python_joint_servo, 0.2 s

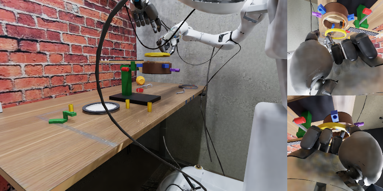R joints -25 -58 -27 -108 8 30 59, 421 -75 272, -23 23 -95, -68 -74 -1, 6, tips -58 -155 224, -57 -168 223, -30 -140 134, -6 -137 139, 10 -146 127. L joints 47 64 -6 -119 -18 -22 -56, 386 138 367, -26 -38 -89, 81 -58 1, 22, tips -57 155 217, -56 185 217, -28 153 120, -7 157 116, 12 161 110. Camera 28 820 242, 52 -83 -22, -85 -53 0
right.servo_j([-0.444, -1.004, -0.471, -1.887, 0.136, 0.527, 1.034])
right.gripper.move(0.006)
right.move_thumb(-0.058, -0.155, 0.224)
right.move_index(-0.057, -0.168, 0.223)
right.move_middle(-0.030, -0.140, 0.134)
right.move_ring(-0.006, -0.137, 0.139)
right.move_little(0.010, -0.146, 0.127)
left.servo_j([0.820, 1.119, -0.109, -2.069, -0.306, -0.392, -0.972])
left.gripper.move(0.022)
left.move_thumb(-0.057, 0.155, 0.217)
left.move_index(-0.056, 0.185, 0.217)
left.move_middle(-0.028, 0.153, 0.120)
left.move_ring(-0.007, 0.157, 0.116)
left.move_little(0.012, 0.161, 0.110)

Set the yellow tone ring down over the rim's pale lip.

right.servo_j([-0.391, -0.959, -0.515, -1.935, 0.106, 0.512, 1.052])
right.gripper.move(0.000)
right.move_thumb(-0.058, -0.154, 0.224)
left.gripper.move(0.024)
left.move_thumb(-0.057, 0.155, 0.216)
